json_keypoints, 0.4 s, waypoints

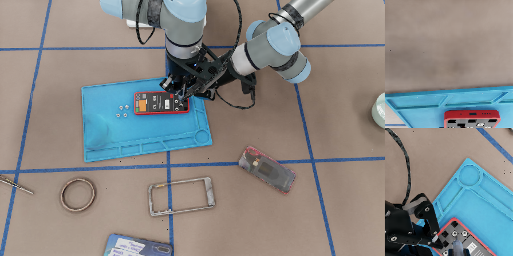R 422 31 105, 0 -1 -100, 68 -74 0, 15. L 381 50 37, 0 -72 -70, 100 0 0, 22. Camera 847 -4 805, -41 7 -91, 6 100 5
{"right": {"points": [421.6, 31.4, 225.3, 409.9, 43.4, 105.3, 433.4, 18.0, 105.4]}, "left": {"points": [381.3, 135.8, 120.3, 401.8, 49.8, 36.5, 359.8, 49.9, 36.7]}}

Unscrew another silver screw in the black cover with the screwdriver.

{"right": {"points": [421.7, 34.0, 225.4, 415.0, 40.9, 105.4, 428.5, 26.1, 105.4]}, "left": {"points": [381.2, 135.7, 120.5, 401.7, 49.7, 36.7, 359.8, 49.8, 36.8]}}
